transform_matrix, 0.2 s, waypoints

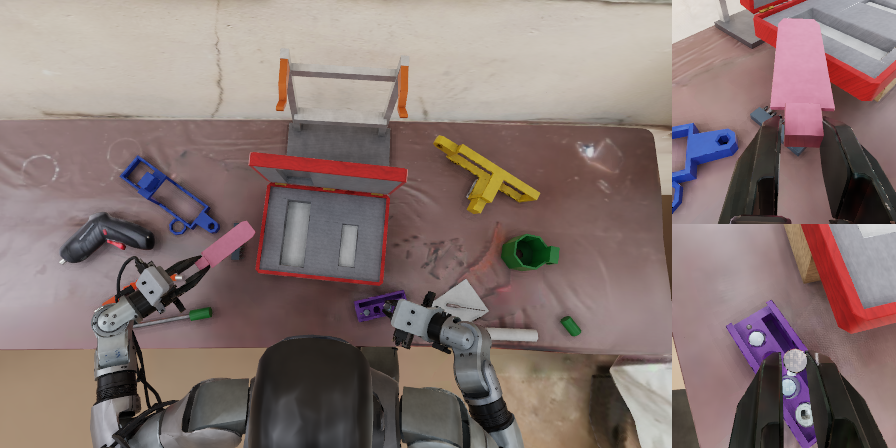R 133 -119 81, 25 68 -69, 94 -33 3, 12. L 201 246 111, 62 -70 -35, -75 -66 -1, 20. Camera 158 2 860, 17 -1 -98, 4 -100 2
right matrix: 0.208 0.945 0.254 0.133 0.661 -0.327 0.676 -0.119 0.721 0.027 -0.692 0.081; gripper: 0.012
left matrix: 0.223 -0.754 0.618 0.201 -0.276 -0.657 -0.702 0.246 0.935 -0.014 -0.355 0.111; gripper: 0.020

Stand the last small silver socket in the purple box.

right matrix: 0.179 0.961 0.211 0.125 0.665 -0.277 0.694 -0.109 0.725 0.016 -0.689 0.072; gripper: 0.000
left matrix: 0.224 -0.755 0.617 0.201 -0.276 -0.656 -0.703 0.246 0.935 -0.013 -0.355 0.111; gripper: 0.000
